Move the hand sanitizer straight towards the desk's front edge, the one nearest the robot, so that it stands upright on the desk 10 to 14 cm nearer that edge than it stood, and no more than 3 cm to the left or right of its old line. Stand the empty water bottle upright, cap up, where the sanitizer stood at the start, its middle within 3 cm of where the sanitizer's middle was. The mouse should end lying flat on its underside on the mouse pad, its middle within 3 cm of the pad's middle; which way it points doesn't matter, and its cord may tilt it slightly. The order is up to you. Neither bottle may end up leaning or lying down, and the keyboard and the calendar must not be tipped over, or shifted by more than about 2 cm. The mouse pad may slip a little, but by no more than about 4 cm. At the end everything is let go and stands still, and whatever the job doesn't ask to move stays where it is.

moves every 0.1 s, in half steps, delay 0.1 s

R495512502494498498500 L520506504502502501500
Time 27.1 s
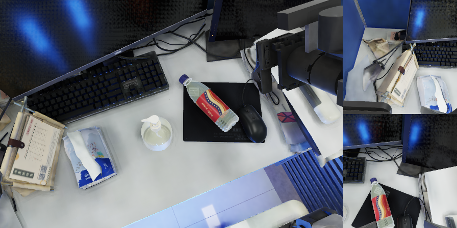C568 R553621324473564572593498536074 L413622266473566570593498537074

R487526506490496494500 L540512508506502502500
R479544509482492491500 L565522509506504502500
R473564513476490486500 L580540504503502499500
R469572511472488484500 L578548506500500500500
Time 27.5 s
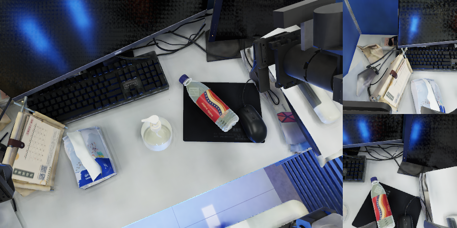C568 R551624325474569568592498538074 L422621269476560576595497532074

R469570511473486482500 L576552505500498500500
R468566511474486483500 L574550504502496501500
R467566512474486483500 L574550504504496502500
R475552507481488488500 L548542500499494502500
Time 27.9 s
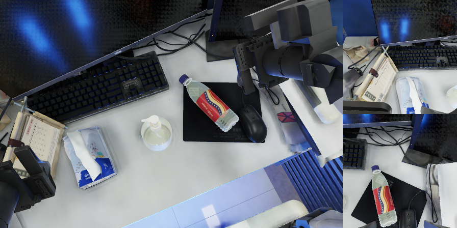C568 R547634327476579556590496544074 L437625272479555581596497527074

R477554508481488488500 L546544499498494504500
R475556507477488487500 L552544504502494505500
R468566511474486483500 L571552505502498505500
R474560507477488487500 L546548499
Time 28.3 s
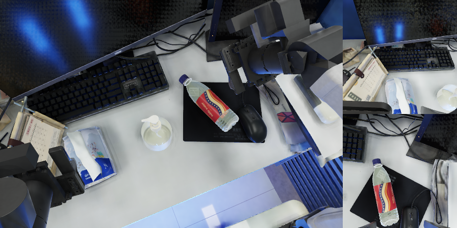C568 R543640329479586547588495548074 L448628274480551584597497525074

R474560505479488487500 L542552504498494504500
R474558505477486487500 L549558511500496504500
R467566508476484486500 L570570513498500506500
R474560505479488489500 L547570506493498508500
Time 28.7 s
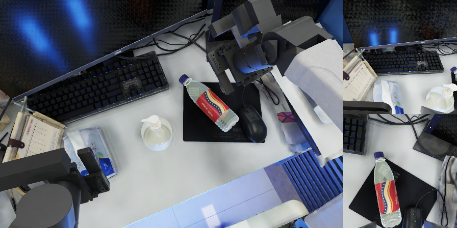C568 R540648331483591537585495553074 L458629276482545588597495523074

R475560503477488488500 L544572509494496509500
R473558502475486488500 L549570513498496510500
R465566507473484487500 L564578517498500510500
R471562501479486489500 L543576507494498510500
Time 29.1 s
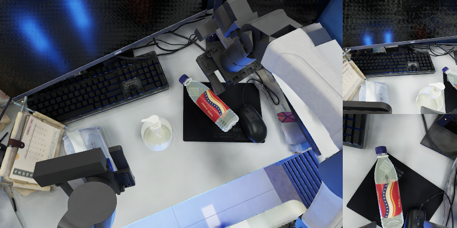C568 R537655333487596526582495557074 L469634281483540590598495521074

R472562500478488491500 L537576509494498510500
R474556500476488490500 L543574515498500510500
R468562504476486490500 L559582520498502510500
R475558498480488492500 L541584506492502514500
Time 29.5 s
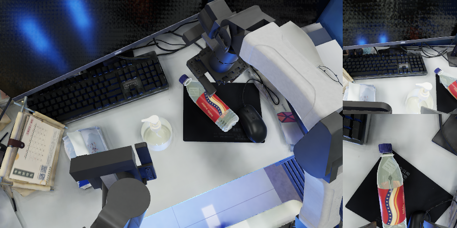C568 R533661335492598517579497561074 L478639285484535592598494519074

R481552494481490492500 L535582505492500514500
R483538493485492494500 L529574508495500511500
R484534498487492495500 L533574509495502511500
R486536492487492495500 L526576504494502515500
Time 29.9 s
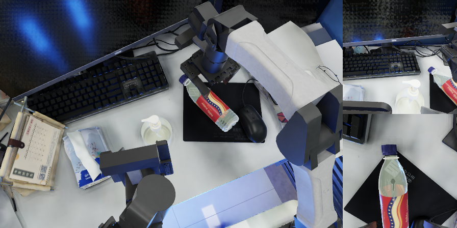C568 R531665335494599511578497563074 L485644289485532593598494518074

R489538491487492495500 L521570502492502514500
R491534490488494497500 L510564496490502515500
R493530491488494497500 L507558494490502513500
R494526489490496498500 L509552495493502512500
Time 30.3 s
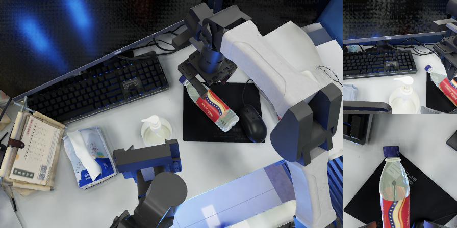C568 R530666335495599510577498564074 L489648291485532594598495518074

R494526489490496498500 L510552496493502512500
R494528489490496498500 L511556494492502514500
R494528489490496498500 L510554496492502514500
R496524490493496497500 L510552496493502512500
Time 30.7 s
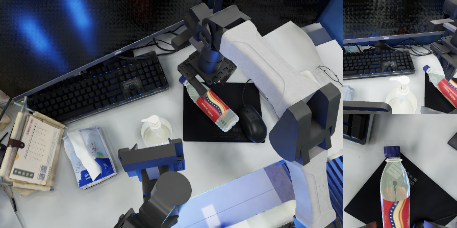C568 R530668335495600508576499565074 L491650292485530594598496517074

R497514492494498498500 L507548494493502512500
R500504496 L503544493491502511500
L500542489491500511500
L500540489492500510500
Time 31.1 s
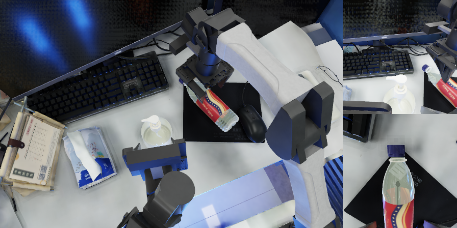C568 R529670334496600505576500565074 L492651292485530594599496517074

L500540489492500510500
L499540491492502510500
L499536491492502510500
L497526492493502506500
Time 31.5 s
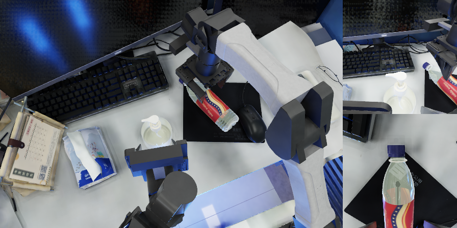C568 R529670334495600506576500565074 L492654292484531594599499517074

L498516495
L497508497
L499506497
hold
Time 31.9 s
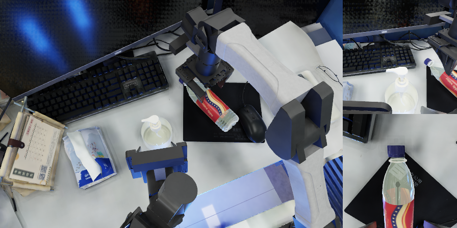C568 R529670335495600506576500565074 L492656291484532593599501516074

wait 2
R505514493 L502508512507500503500
R507528488499500497500 L502514522514500503500
R511546479493500495500 L498524538523500507500
R510544480494500493500 L490532546526498511500
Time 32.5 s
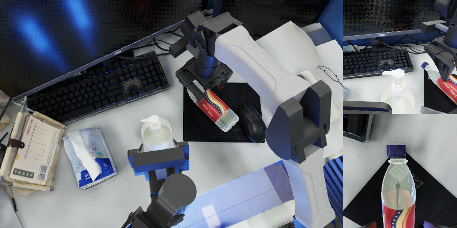C568 R530675333497600503576500565074 L494656295487523596599496515074

R507526488 L485528533516496515500
R505528489495500496500 L477526530504496517500
R505534489496500494500 L477508536503494510500
R504540491494500493500 L481496542505496504500
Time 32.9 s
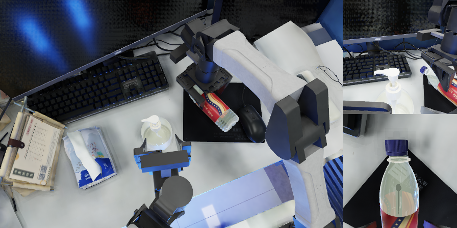C568 R530678333497600503576500565074 L493663299485517598599502514074

R507542488492500493500 L492490542506498500500
R505538487494500493500 L501476541509500495500
R505530489496500494500 L505470541509500495500
R505526489496500494500 L503470540509500493500
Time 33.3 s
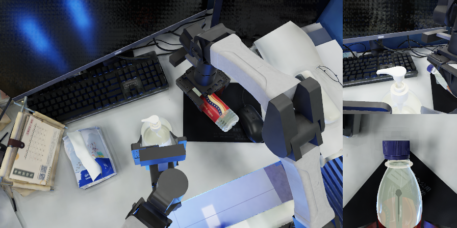C568 R530682333498600501576501565074 L491665303484517597599505516074

R505528489496500494500 L502472538509500495500
R505530489496500494500 L500476537507500494500
R505528489496500494500 L501474535507500494500
R505522487496498494500 L502472531509500495500
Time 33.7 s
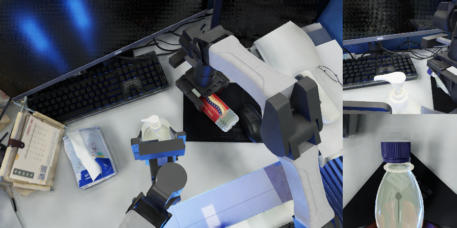C568 R530684333499600500576501565074 L491665306484516597599504516074

R505518489 L503474525507500494500
R505514489 L503476520506500496500
R505514489 L503474520507500494500
R505514489 L503474520507498494500
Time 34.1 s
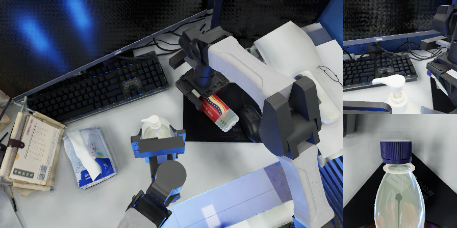C568 R530685333499600499576501566074 L491665306484517597599504515074

R504510491 L501474520507498494500
R504506495 L500480515506498496500
R504502500 L501490509
L501496503
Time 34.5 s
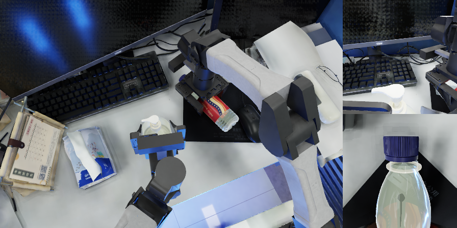C568 R531687331501600498575500566074 L491662309483514598599502516074

hold
hold
hold
hold
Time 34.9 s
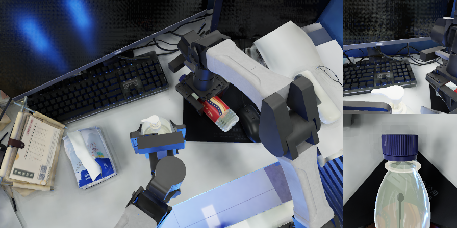C568 R531687331502600498575500566074 L491662309484514598599502516074

hold
R500498500500502500460 L502500501500500500460
R500498500500502500460 L502500501500500500460
R499498502501500503471 L500500500500500500460
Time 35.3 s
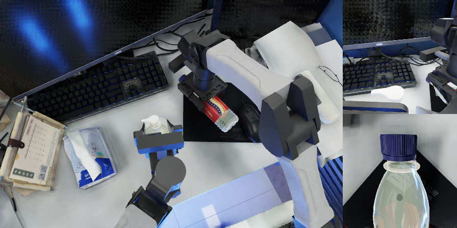C568 R531687331502600498575500566049 L491662309484514598599502516037

R499498502501500503482 L500500500500502500475
R500498500500500500482 L501500498500502500484
R500498500500500500482 L503502499500502500485
L501502498500502500485
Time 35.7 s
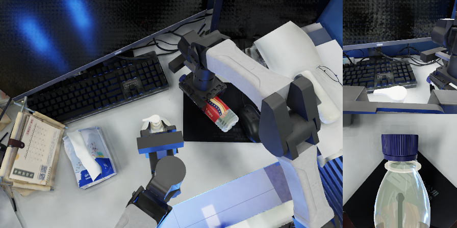C568 R531687331502600498575500566049 L491662309483514598599502517027

hold
R499480502506498507490 L501484498502502501490
R499462502511496511490 L501466498504500502490
R494426500518490518490 L502446496508500501490
R488392497526484526490 L501426492510500502490
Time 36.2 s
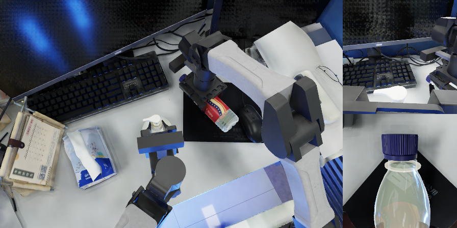C568 R531686331500600501574499567049 L491662309484514598599502516027

R477382497527480539490 L506424474511506500490
R469388496524476547490 L516424455512512498490
R463410485517472548490 L526430437512518496490
R462430476511470548490 L532438431513520494490
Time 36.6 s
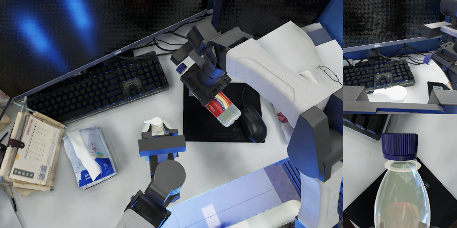C568 R527671331479597516567502574049 L493660304489514598599505510027

R464436472509470547490 L532444431511520494490
R461430473510470549490 L530448432511518494490
R457426472514470551490 L527448433511518494490
R456426471514470551490 L525448433512518492490
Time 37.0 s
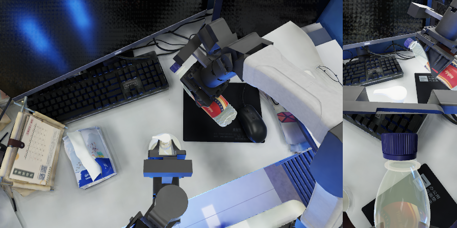C568 R522665328456588517555512583049 L498660293501514599600505498027

R453434466512470550490 L524454434510518491490
R452442465512470550490 L524460436510518491490
R451452461512470550490 L517470453508512490490
R452456459510470549490 L512478466506508491490
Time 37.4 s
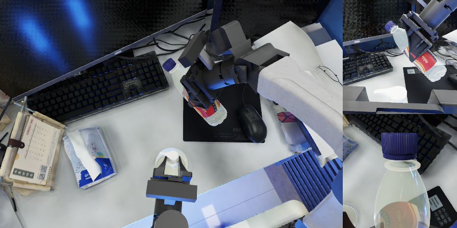C568 R514659325434573517540516590049 L503660284512514598599505487027

R452460454511470548490 L504484480505502493490
R450464454511470548490 L502488486504498491490
R447468449509468547490 L501498487501498492490
R446474446507468546490 L498508488500498494490
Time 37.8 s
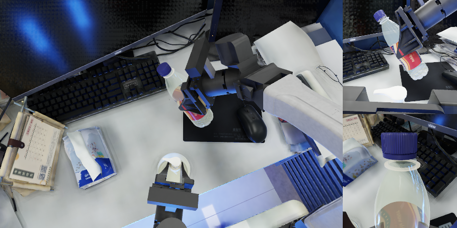C568 R506658323416553514525514596049 L504661282514514598599504486027

R445476439505468545490 L497508492
R443478434504468545490 L497506492
R443480432502468544490 L497506492
R446486435501466541490 L497506490
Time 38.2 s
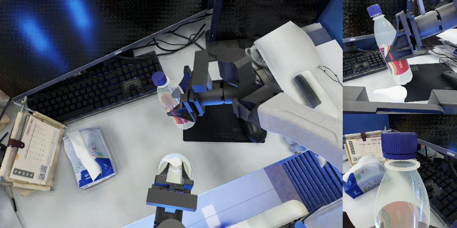C568 R496655318404528506508505600049 L504661282514513598599503486027

R453506436496466537490 L497506490
R456526437491466533490 L497506492
R468540442484470524490 L497506492
R475544449482472517490 L499506493
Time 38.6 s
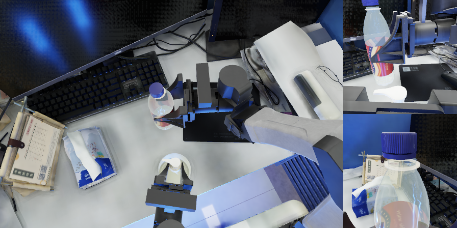C568 R488654312400503494493494600049 L503662282513513598599501487027

R483546461483480506490 L499504493
R487546469484486498490 L500504496
R489540474487490495490 L500504496
R490526481493492497490 L500504496
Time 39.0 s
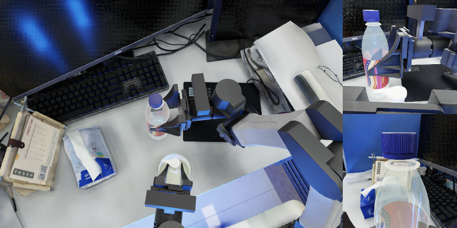C568 R486660309401499488488499599049 L503662282512513598599501488027

R493524484494494498490 L500504496
R496524488496494498490 L499504497
R496526488496496498490 L499504497
R496526488494496498490 L499504497
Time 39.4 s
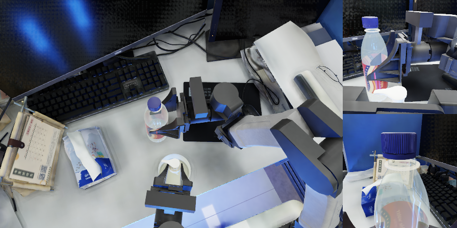C568 R486663308401499487487499599049 L503662282512513598599501488027

R496526488494496498490 L499502497
R496520490496496498490
R497516490496496498490
R497510492496496498490
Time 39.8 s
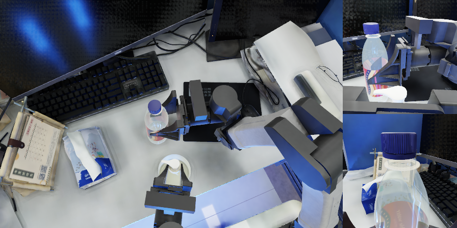C568 R486665308401499487487500599049 L503662281512513598599501488027

R497508492496496498490
R497508492496496498490
R497508492496496498490
R497504492
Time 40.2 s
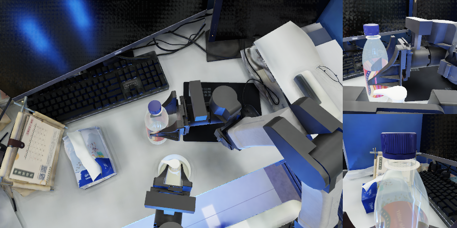C568 R486666308401499487487501599049 L503662281512513598599501488027

R497502492
R498502495
hold
hold
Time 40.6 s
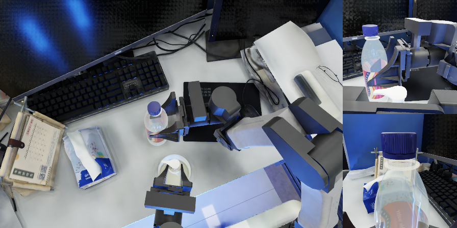C568 R485666307401499486486501599049 L503662281512513598599501488027

hold
R498502499498498499526 L500502500500500500540
R498502499498498499526 L500502500500500500540
R498500499500500500521 L499500502500500500540
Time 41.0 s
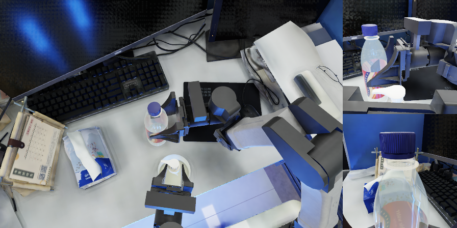C568 R485667306401500485485503599074 L503664280513515598599503487056

R498492506 L501486507503498497518
R499488508 L503484510504498495500
R499488508 L503484510504498495500
R499490508 L503484510
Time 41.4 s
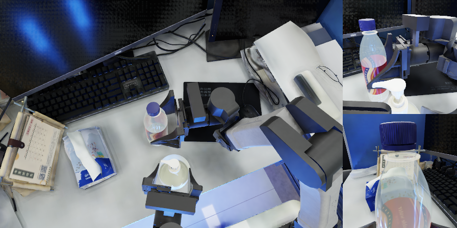C568 R485668306401500484484503599074 L503664280513516598599503486074

R516484509 L499482491
R534480512 L497480475
R553476513 L495478453
R570472513 L487482436
R582470510504498491500 L475486438496496500500
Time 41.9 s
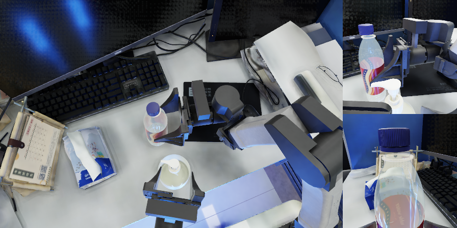C568 R491666309401500486486503599074 L505660275516513598599501484074

R589470504506496481500 L467488448493496501500
R571466501516494487500 L471484465494494498500
R565458509526500489500 L468474472483500500500
R567468516519506480500 L462472472471504503500
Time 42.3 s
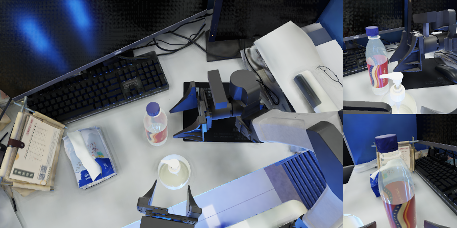C568 R503665308402514485488516598074 L500660267515522596598507484074

R564464533518516477500 L467438480469508496500
R554454554528524479500 L477406493472510484500
R548460558523530475500 L483408493473512482500
R551474555512534470500 L485422490469514485500
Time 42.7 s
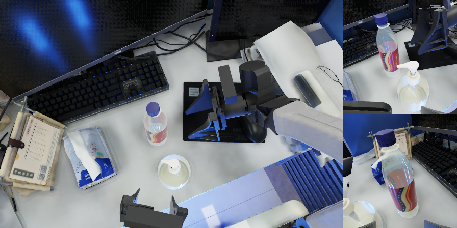C568 R513662309405529492498522598074 L490652263514544589598509480074

R555482555505538467500 L496444490475514488500
R558482554504540465500 L501454492481514488500
R560484550502540464500 L507470494491510490500
R560484550502540464500 L507480499497506492500
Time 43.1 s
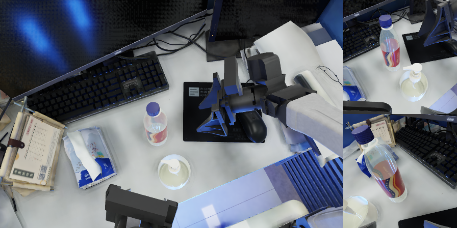C568 R520661313412547504518526595074 L488646261520555581596503474074

R563488547497540464500 L504484500500502494500
R564492543495542464500 L502486501
R564496539495542464500 L499486502
R566498535493542463500 L499484502
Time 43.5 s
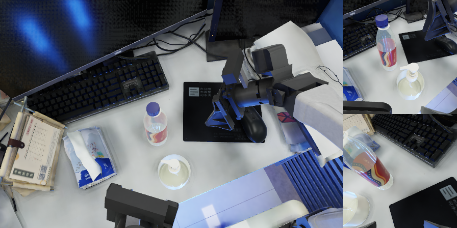C568 R528662316424563513538528588074 L489646261522555580596502472074

R567500531492544462500 L497486501
R568504530492544462500 L499488502
R569512526492544462500 L500494500
R571520522490544461500
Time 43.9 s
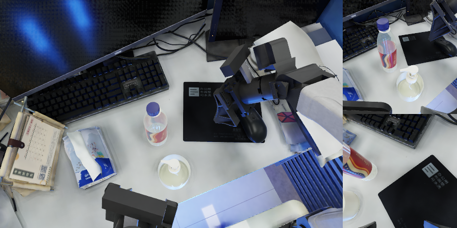C568 R536662317440578520558525578074 L489644261523554581596501473074

R570526520486544460500
R570530520486544460500
R570534518484544459500
R570532513484544459500
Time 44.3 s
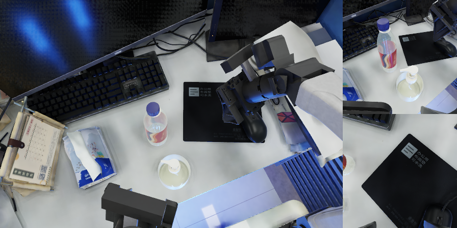C568 R545666318461589521575518564074 L489644261522554581596501473074

R568530514486544460500
R563526515489540463500
R555520514493534469500
R549516513495528474500
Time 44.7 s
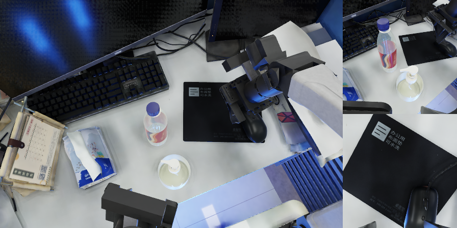C568 R552670318480596518587509549074 L489644261522554581596501473074

R543514511496526477500
R539514511495522481500
R536514508494520483500
R531512508495518485500
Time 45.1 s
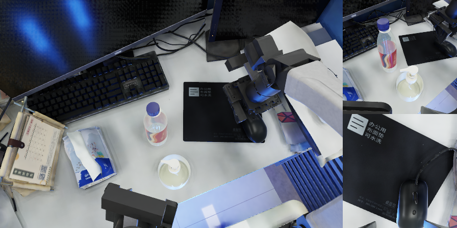C568 R556672318491598516591502541074 L489644261522554581596501473074

R531510508495518485500
R531510508495518485500
R529510509497516486500
R522508509500512489500
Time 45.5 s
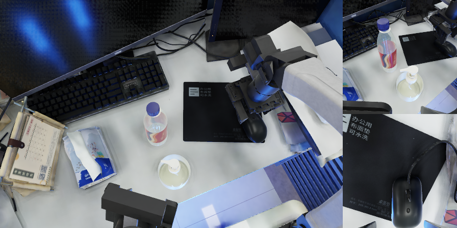C568 R559673318497599513594498535074 L489644261522554581596501473074

R517504507501508492500
R515502506500506494500
R513502505500506496500
R512502507500506496500
